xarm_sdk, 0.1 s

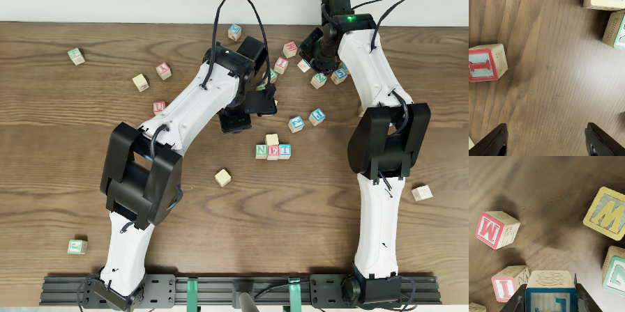R 586 -188 74, 38 8 -92, -62 -72 -32, 29. L 394 21 89, 7 -5 -100, -98 -20 -6, 53. Camera 62 34 787, 32 -2 -95, 0 -100 2
right.set_servo_cartesian([585.7, -188.2, 74.3, -160.9, -12.9, -45.1])
right.set_gripper_position(247)
left.set_servo_cartesian([394.0, 20.6, 89.1, -176.7, -3.6, -78.8])
left.set_gripper_position(449)

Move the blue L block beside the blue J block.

right.set_servo_cartesian([588.6, -188.2, 91.9, -155.5, -3.4, -70.2])
right.set_gripper_position(157)
left.set_servo_cartesian([422.9, 51.4, 97.2, -176.6, -5.8, -76.4])
left.set_gripper_position(457)
